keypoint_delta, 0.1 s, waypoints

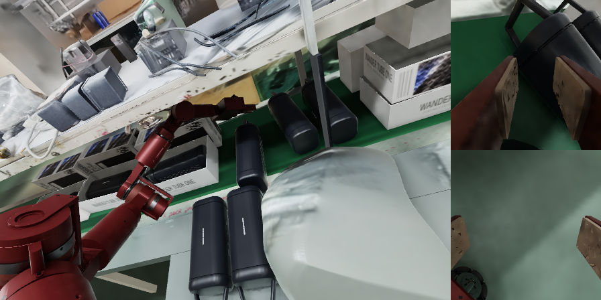R 416 859 -214, 23 93 28, 77 0 -64, 74. L -118 487 683, 72 58 38, 69 -52 -51, 22. Base. Head 46 56. Camera 628, -31 66 69, 91 42 0

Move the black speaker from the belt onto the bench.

R500500500501500501501500500 L494502506502501492514491492 B500500500 E499499
